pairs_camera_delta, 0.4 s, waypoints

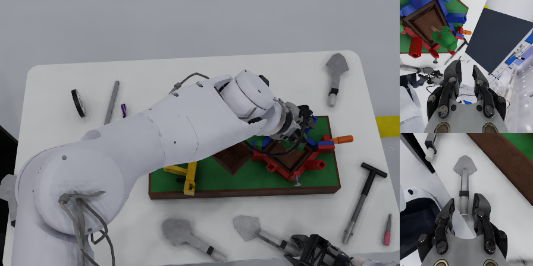R 221 281 961, -76 -19 63, 49 -80 34, 37. L 224 -9 847, 65 14 75, 63 -65 -43, 23. Camera 1019, 0 -39 -92

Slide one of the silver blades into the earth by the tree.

R: position x=+1 y=-1 z=+1 rotation rx=+0.2 ry=+0.0 rz=+0.1 grip=-37 | L: position x=+0 y=+0 z=+0 grip=+1
